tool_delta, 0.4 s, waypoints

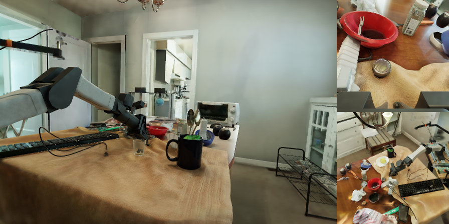R -104 212 798, 58 52 62, 80 -27 -53, 21. Camera 235, 0 9 100, 100 -5 0

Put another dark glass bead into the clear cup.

R495502503500500500501
